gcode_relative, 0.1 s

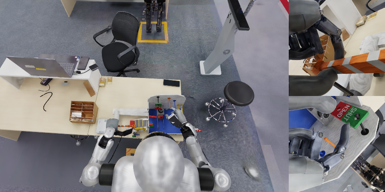R 387 -79 340, 22 87 -45, 96 -11 26, 27, tips 45 125 104, 42 159 117, 15 109 55, -1 115 59, -24 114 57. L 338 279 154, 12 20 -97, -99 2 -12, 8, tips 39 -124 82, 42 -132 123, 17 -105 64, 1 -110 63, -23 -110 63. Camera -19 39 1316, 47 3 -88, 4 -100 -1

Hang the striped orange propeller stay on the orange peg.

T1 G91 G1 X0.0 Y0.0 Z0.0 A0.0 B0.0 C0.0 S31.1
T2 G91 G1 X4.1 Y-19.2 Z27.9 A-7.6 B-2.2 C0.9 S0.0
